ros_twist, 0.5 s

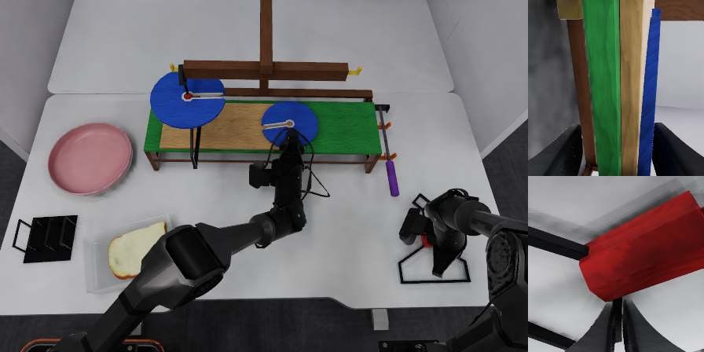R 234 -441 16, -13 -41 -90, 86 -50 10, 5. L 484 -77 97, 97 -11 -21, 21 -2 98, 43. Camera 13 6 849, 45 -2 -89, -1 -100 2

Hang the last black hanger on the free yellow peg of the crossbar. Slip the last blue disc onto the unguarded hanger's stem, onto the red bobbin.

right_twist: {linear: {x: 0.000, y: -0.001, z: 0.000}, angular: {x: 0.00, y: 0.00, z: 0.00}}
right_gripper: {position: 0.000}
left_twist: {linear: {x: -0.023, y: 0.000, z: -0.007}, angular: {x: -0.01, y: -0.01, z: 0.00}}
left_gripper: {position: 0.043}
